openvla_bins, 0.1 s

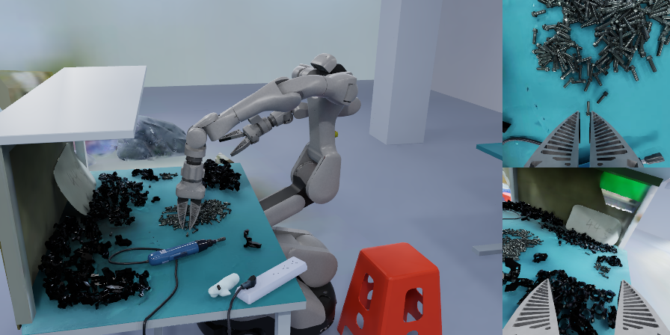R -118 -98 2183, -85 50 -18, -47 -55 69, 119. L -235 210 1660, -14 95 28, 99 11 12, 17. Camera 810, 0 -94 -34

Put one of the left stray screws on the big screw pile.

128 128 128 128 128 128 253 128 128 128 128 128 128 40
